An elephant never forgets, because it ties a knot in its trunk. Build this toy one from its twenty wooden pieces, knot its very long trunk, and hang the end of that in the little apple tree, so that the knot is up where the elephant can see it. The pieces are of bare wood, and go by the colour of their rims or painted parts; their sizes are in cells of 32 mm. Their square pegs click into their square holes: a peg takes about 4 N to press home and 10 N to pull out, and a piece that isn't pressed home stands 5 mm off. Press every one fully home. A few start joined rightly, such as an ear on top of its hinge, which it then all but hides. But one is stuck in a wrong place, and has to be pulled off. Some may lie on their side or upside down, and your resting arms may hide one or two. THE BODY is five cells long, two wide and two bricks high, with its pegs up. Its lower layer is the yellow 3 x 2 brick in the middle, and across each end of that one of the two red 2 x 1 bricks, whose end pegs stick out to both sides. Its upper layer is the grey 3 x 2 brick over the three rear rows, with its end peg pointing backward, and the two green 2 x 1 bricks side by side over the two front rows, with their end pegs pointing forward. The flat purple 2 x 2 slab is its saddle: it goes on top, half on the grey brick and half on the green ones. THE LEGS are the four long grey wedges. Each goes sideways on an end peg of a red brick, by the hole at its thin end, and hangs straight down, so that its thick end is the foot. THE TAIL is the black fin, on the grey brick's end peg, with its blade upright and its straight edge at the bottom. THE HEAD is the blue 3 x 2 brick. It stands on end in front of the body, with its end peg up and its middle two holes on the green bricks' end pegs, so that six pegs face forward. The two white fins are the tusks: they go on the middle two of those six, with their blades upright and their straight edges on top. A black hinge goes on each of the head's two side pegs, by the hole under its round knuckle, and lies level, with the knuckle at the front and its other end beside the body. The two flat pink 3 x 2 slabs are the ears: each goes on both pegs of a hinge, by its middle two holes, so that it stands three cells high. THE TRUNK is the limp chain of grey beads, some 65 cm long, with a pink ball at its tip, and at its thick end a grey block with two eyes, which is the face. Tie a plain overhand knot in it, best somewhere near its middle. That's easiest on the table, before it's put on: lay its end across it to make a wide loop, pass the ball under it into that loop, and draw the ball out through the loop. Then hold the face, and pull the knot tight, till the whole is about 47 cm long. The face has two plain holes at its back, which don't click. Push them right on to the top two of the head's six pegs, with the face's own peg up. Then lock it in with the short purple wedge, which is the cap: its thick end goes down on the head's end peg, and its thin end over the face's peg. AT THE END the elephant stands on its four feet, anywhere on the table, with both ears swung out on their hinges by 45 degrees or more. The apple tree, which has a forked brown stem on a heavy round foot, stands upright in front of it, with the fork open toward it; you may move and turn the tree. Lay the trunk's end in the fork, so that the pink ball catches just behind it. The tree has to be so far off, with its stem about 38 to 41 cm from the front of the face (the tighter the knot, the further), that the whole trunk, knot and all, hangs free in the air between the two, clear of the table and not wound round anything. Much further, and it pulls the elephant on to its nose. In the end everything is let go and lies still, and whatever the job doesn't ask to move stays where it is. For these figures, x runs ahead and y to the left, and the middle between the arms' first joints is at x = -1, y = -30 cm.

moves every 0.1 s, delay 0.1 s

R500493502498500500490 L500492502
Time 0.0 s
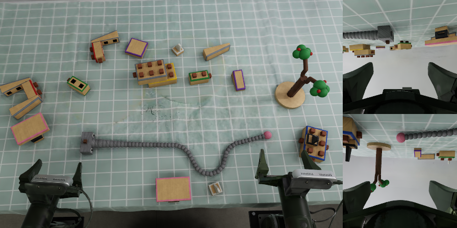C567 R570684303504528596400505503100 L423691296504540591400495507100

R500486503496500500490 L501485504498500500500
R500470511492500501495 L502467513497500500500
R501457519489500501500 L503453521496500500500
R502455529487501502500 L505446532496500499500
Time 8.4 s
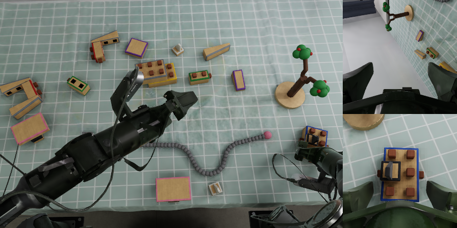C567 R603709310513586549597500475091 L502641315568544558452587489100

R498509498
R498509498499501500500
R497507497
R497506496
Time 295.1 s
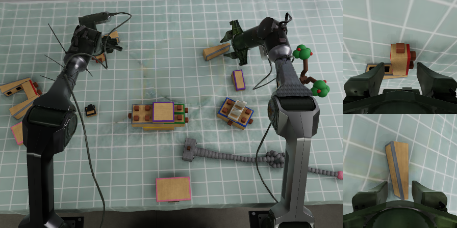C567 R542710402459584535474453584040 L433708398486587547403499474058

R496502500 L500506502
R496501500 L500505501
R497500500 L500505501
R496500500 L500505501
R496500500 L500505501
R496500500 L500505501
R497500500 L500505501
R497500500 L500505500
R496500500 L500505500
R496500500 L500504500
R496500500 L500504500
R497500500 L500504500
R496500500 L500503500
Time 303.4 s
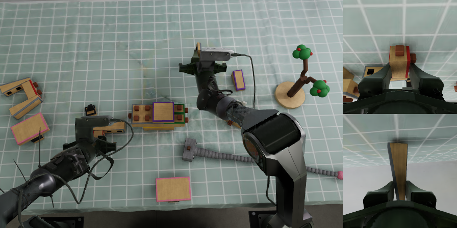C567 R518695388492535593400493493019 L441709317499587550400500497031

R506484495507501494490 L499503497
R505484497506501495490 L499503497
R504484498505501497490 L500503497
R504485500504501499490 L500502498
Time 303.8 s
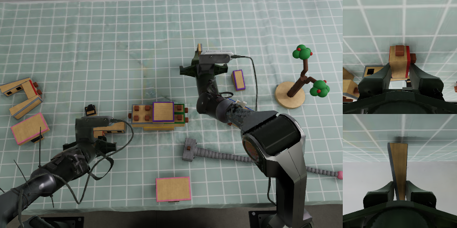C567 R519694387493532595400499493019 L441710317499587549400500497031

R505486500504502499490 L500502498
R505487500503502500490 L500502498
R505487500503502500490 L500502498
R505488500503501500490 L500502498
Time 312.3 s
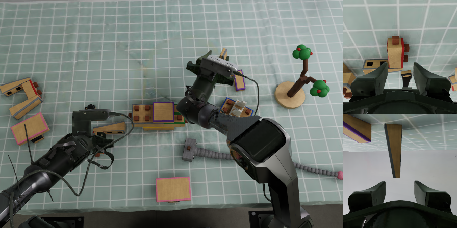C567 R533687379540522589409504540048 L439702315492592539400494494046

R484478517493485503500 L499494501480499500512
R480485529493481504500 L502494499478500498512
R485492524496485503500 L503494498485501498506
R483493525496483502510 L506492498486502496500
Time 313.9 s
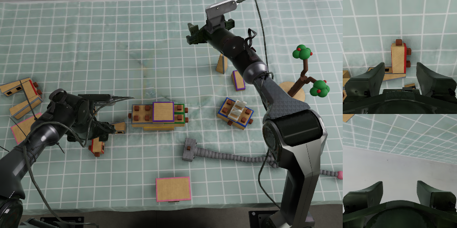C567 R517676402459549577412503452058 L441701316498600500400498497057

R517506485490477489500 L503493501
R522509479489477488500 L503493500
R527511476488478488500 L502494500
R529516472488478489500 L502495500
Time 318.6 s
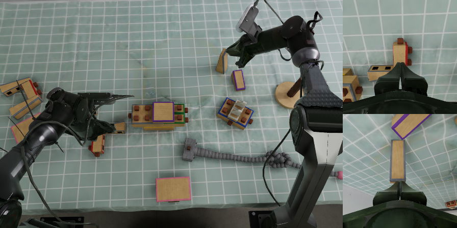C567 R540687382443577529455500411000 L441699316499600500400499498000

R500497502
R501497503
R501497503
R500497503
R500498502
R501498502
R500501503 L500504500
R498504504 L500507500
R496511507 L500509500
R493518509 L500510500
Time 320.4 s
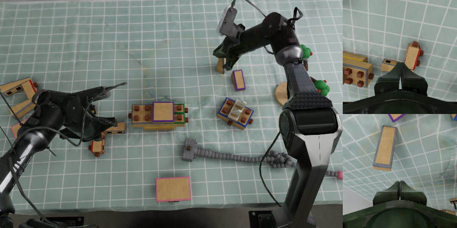C567 R526684377450583523471509405000 L449690314515599503404516475000

R475485480506489486500 L519489494497485488500
R481488483505492489500 L515491495497487490500
R479488481505491488500 L517493493496486490500
R476487477506490487500 L519495492495485489500
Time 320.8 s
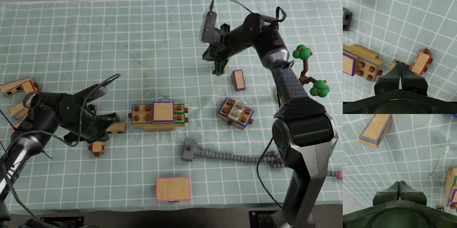C567 R520680371457587523483517403000 L453686313525597504410525463000

R483490483505493489500 L515497493495488491500
R481486480507491488500 L516496493495487490500
R480483478508490487500 L518495493494485489500
R486487483506493490500 L515496495495488491500
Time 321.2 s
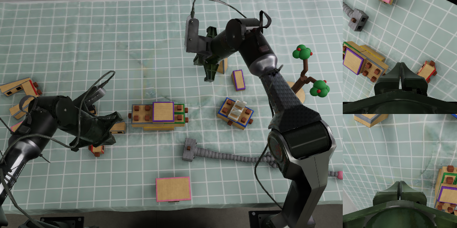C567 R513676364467591526499527404000 L459684309537593502421532448000

R485484481508492489500 L516494497495486490500
R484481478510491488500 L518493497495485489500
R489485484508493490500 L514494498496488491500
R486481482510492490500 L515493498495487490500
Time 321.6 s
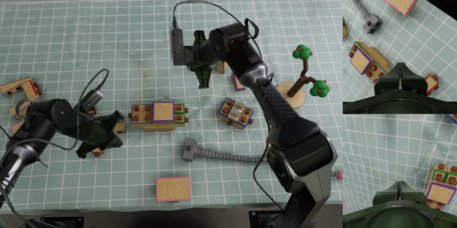C567 R508671357473591530512534407000 L464682308545589503432537437000

R486478480511492490500 L516492498494485489500
R490482485510494491500 L513494499495487491500
R489478483511493492500 L514493499494486491500
R488475480513492491500 L515491499493486489500
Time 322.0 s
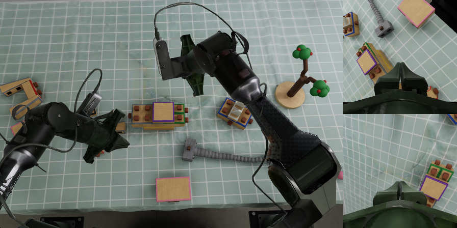C567 R503665351478590537525542413000 L468680306554584504445539426000

R491479484511494493500 L512493499494488491500
R490475483512493493500 L512491499493487490500
R490472481514493493500 L513490499492486490500
R493477484512494494500 L511492500494488491500
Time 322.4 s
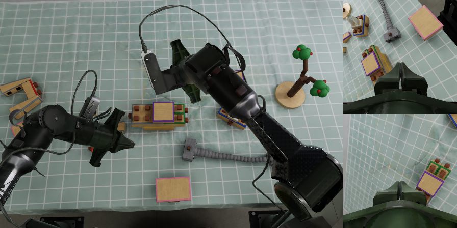C567 R500657344481586547536550422000 L472677305562578506459539417000

R492473482513493494500 L511491501493487491500
R492470481515493494500 L512490500492487489500
R494474485513495495500 L510491501493488491500
R495479481514494494500 L511489501491487490500
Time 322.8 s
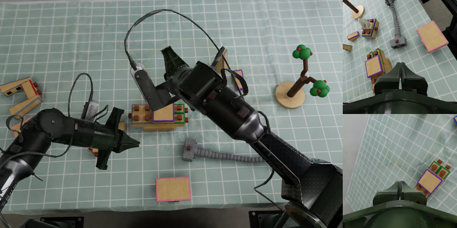C567 R497649337481580557547558434000 L476673305569571508474536410000

R497484477516494492500 L512488501489486488500
R500493474518492489500 L512486501488485487500
R500499475518492488500 L512485501488484486500
R499503477519490489500 L509488502490487489500
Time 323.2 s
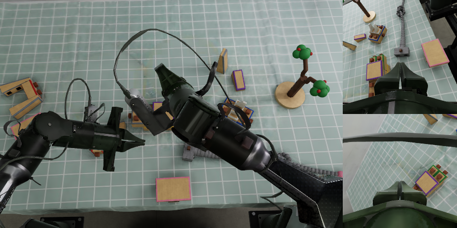C567 R498646327485571569561561450000 L480668304578562512494527404000

R497504478519489490500 L506492502492490492500
R495502478520487492500 L503496502495494496500
R493500478520486493500 L501499502497496498500
R492499478519485494500 L501501502499497499500
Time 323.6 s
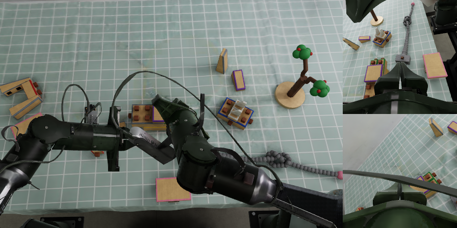C567 R499649320484560578574560468000 L482665304581557514502521402000

R490498477519483495500 L501502502
R489499476518482497500 L500502502
R488499476517482498500 L500502503
R489497483512487500500 L500501502
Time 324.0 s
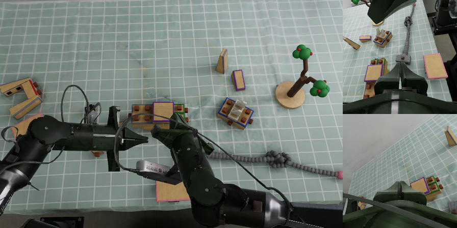C567 R498651311472545585582557497000 L482665305581557515503521402000

R489498487509489501500 L500501502
R488500488508490501500 L500501502
R489501489507491501500 L500502502
R488502493505493501500 L500502502
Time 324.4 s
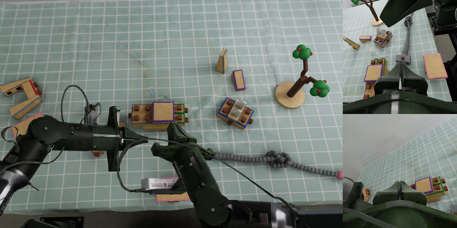C567 R496652308464538585583556509000 L482665305581557515503521402000

R489502496503496502500 L500502502
R489503498502497502500 L500502502
R489505498501497501500 L501501502
R488506499 L501501502
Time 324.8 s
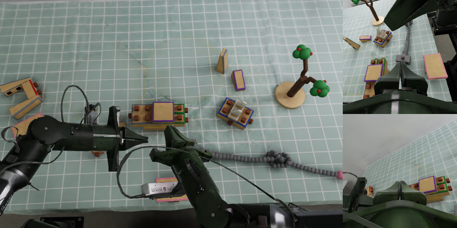C567 R495653307461536585581556514000 L482666305581557515504521402000

R488507499
R490505499
R492504499
R493502499
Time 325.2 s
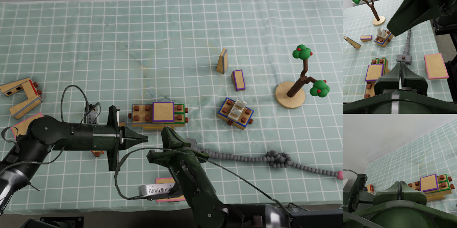C567 R493654306460536584581556514000 L481666305581557516505521402000

R493502499
R493502499
R493502499
R493502499
R493501499
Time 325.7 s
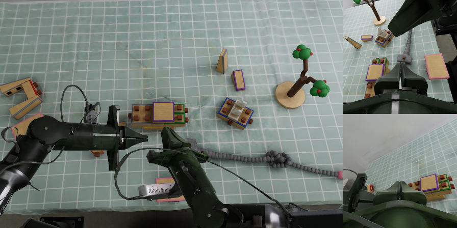C567 R493655306460536584581556515000 L481665305581557516505521402000

R495501499
R497500499
R498500499
R498500499
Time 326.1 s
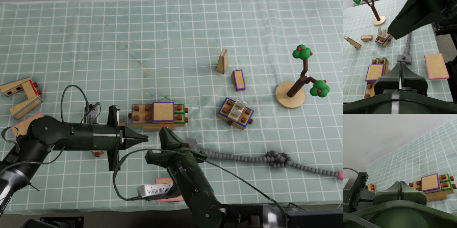C567 R492655306459536584581556516000 L482665305581556516505521402000

R498500499
hold
R493494499500501501540 L498503500501502502540
R488488499500502502540 L497506500502503504540
R480477498499503503540 L495511501505506507540
R476470497498505503525 L492514501508509510526
R477470496497505502511 L492514502509510510513
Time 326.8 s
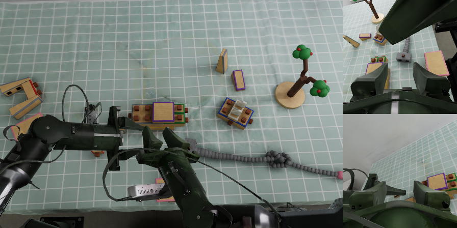C567 R485649305459535584579559514054 L480669305578560515500523403054

R480475497495507504500 L489516502511512512500
R483481498492509505500 L487518503512514514500
R494493505489512508500 L485520504513517516500
R503504510486514510500 L483520504513518516500
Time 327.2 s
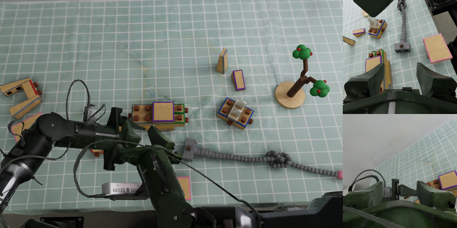C567 R478643304463537585577563506057 L477674306572568512487530406057

R511511514485516512500 L482520503512519516500
R514513517485518513500 L481519502512519516500
R514513517486518514500 L481519503511520516500
R514513516487518514500 L480518503511520516500
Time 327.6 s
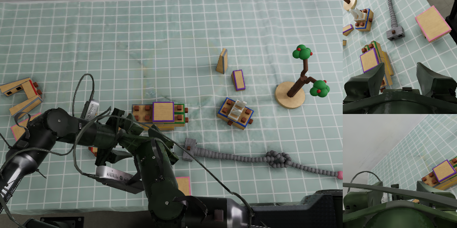C567 R480647308472547584569571484057 L472681307561578509465537414057

R514513515487518515500 L479517504510521516500
R513512514487518515500 L478516504509521516500
R513511513487519515500 L477516505508521516500
R512511513488519515500 L477515505508521515500
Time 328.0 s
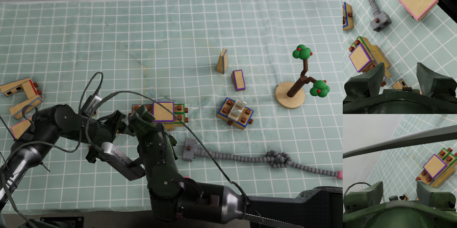C567 R485653314481556581551576459057 L465688309547588505439536429057

R513511512488519515500 L476514505508522515500
R513511512488519515500 L476513506507522515500
R512511511489519515500 L475512507507522515500
R511510510489519515500 L474511508506522516500
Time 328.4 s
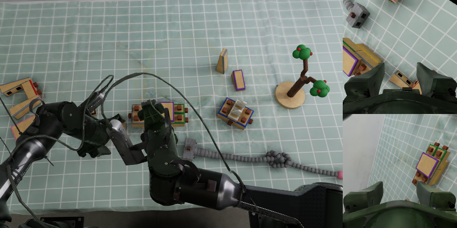C567 R488657318489564576529575441057 L458693310534594502421530447057

R511510510490519515500 L474510508505522516500
R511510510490520515500 L473509508505523516500
R511509510490520515500 L473508509504523515500
R510509509490520515500 L473507510504523515500
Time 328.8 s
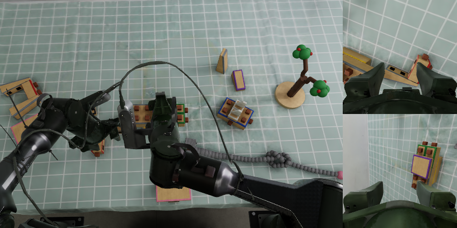C567 R492661322494570571508572431057 L452696312520598501408519465057

R510508508490520515500 L474506510503522515500
R509508508491520515500 L474504510503521515500
R509508508491520515500 L479502508502517512500
R509507508491520515500 L483500507501513509500
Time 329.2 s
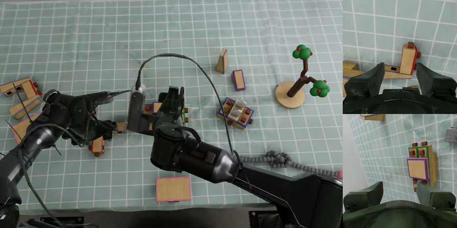C567 R495665325498577564479562425057 L444699315505600501401505489057

R509507507492521514500 L489499505500508506500
R509506507492521514500 L493498503500505504500
R508506507492521514500 L495498502500503502500
R508506507492521514500 L495497501
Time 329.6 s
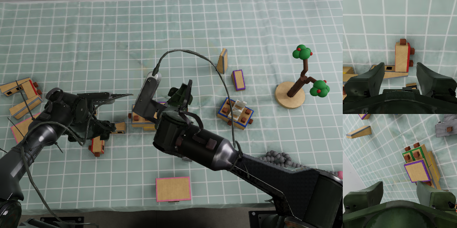C567 R498668328501582558457552427057 L442700316502600500400502494057

R507505507492521514500 L496497501
R507505507492520514500 L495497501
R507504507493520514500 L495497501
R507504507493521514500 L495497501
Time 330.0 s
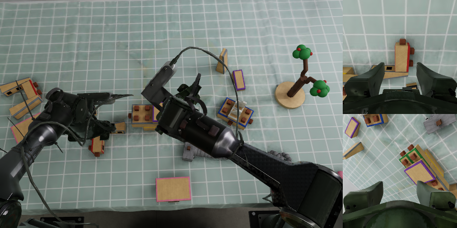C567 R501671331502587549432537437057 L442700316502600500400502495057

R505503507493521514500 L495497501
R505503507493521514500 L495497501
R505503507493521514500 L496498501
R505502507493521514500 L497498501
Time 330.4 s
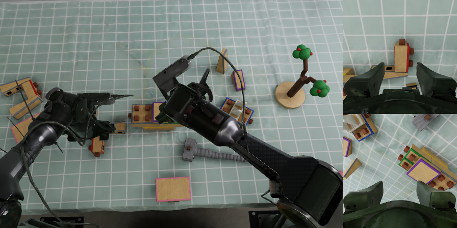C567 R504674333501591542415523453057 L442700316501600500400501496057

R504501507494521514500 L498499501
R504501507494521514500 L499499501
R504501508494521514500 L499499501
R503500509494521514500 L499499501
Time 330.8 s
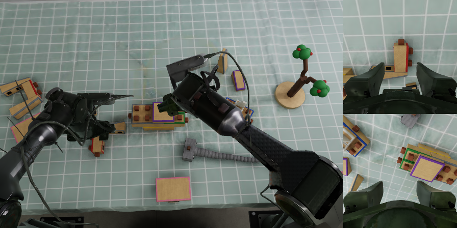C567 R506676335499593536405510471057 L442700316501600500400501497057

R503499510494521514500 L499499501
R502499510494521514500 L499499501
R503499509494521514500
R503498509494521513500
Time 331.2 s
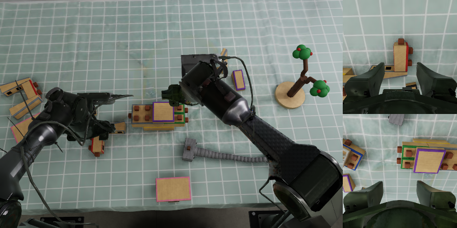C567 R508677339495595529400495498057 L441699316501600500400501497057

R503497510494521513500
R503497510494521513500
R503497510494521513500
R504497509494521513500
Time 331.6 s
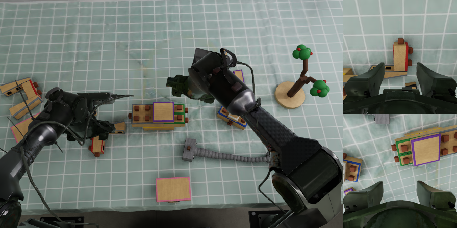C567 R510678342490596525403485520057 L441699316500600500400501497057

R504496510494521513500
R504496510494521513500
R503495511494520514500
R503495511494520514500
